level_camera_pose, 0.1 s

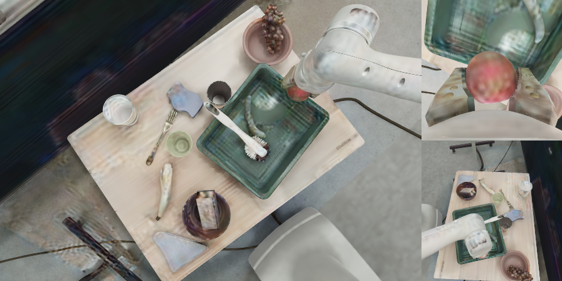R 236 728 211, 0 100 0, -95 0 33, 66. Camera 888, -1 100 9, 100 1 0
R559682303500600500405500533066

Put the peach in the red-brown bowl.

R558682304500600500406500534026
